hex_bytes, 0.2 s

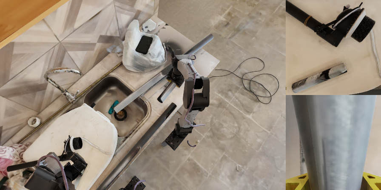R 199 999 449, 2 100 -6, 78 -5 -62, 42. L -308 748 -39, -34 88 32, 70 1 72, 94. Camera 1071, 0 94 34, 100 0 0

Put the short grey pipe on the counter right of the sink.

7E87FF8277FD7F3826FFF800800800800800800000
